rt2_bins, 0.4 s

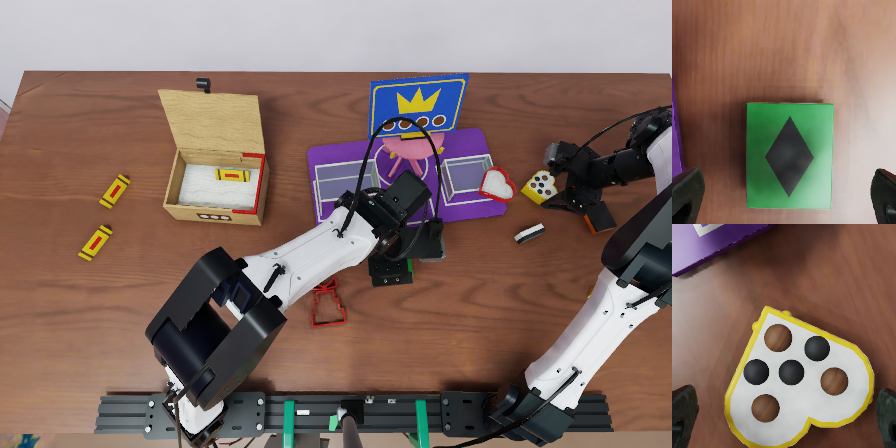R 435 -425 39, 17 41 -90, 93 -36 1, 85. L 269 -85 74, 1 -36 -93, -100 -3 0, 79. Camera 67 36 793, 35 -1 -94, 0 -100 1

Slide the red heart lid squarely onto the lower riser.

0 121 118 152 129 130 127 25 128 128 128 128 128 128 41
